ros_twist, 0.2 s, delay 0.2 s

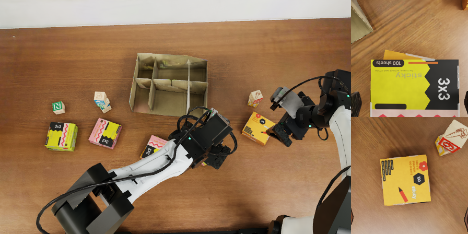R 316 -277 127, 28 34 -90, 75 -66 -2, 100. L 274 -69 67, 35 -26 -90, -60 -80 -1, 100. Camera 32 33 899, 37 -2 -93, -3 -100 1

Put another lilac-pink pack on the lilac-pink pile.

right_twist: {linear: {x: 0.000, y: 0.000, z: 0.000}, angular: {x: 0.00, y: 0.00, z: 0.00}}
right_gripper: {position: 0.100}
left_twist: {linear: {x: 0.002, y: -0.005, z: 0.017}, angular: {x: -0.03, y: -0.01, z: -0.01}}
left_gripper: {position: 0.068}
